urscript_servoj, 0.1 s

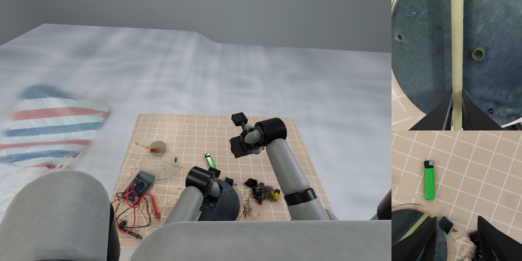R joints 7 9 -16 -122 0 82 -4, 509 -99 169, 46 15 -88, 30 -95 0, 43. L joints 21 9 -31 -117 -6 86 4, 347 33 50, 15 -6 -99, -45 -89 -1, 9. Torso joints 560. Base. Camera 63 61 738, 69 0 -73, -1 -100 0
servoj([0.1261, 0.1523, -0.2736, -2.1226, 0.0072, 1.4305, -0.0630]) # right
rq_move(133) # right
servoj([0.3670, 0.1644, -0.5354, -2.0391, -0.0978, 1.5022, 0.0685]) # left
rq_move(229) # left
set_torso([0.560])
set_base([0.000, 0.000, 0.0000])

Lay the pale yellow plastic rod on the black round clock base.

rq_move(130) # right
servoj([0.3670, 0.1643, -0.5354, -2.0169, -0.0997, 1.4823, 0.0650]) # left
rq_move(255) # left
set_base([0.000, 0.000, -0.0001])
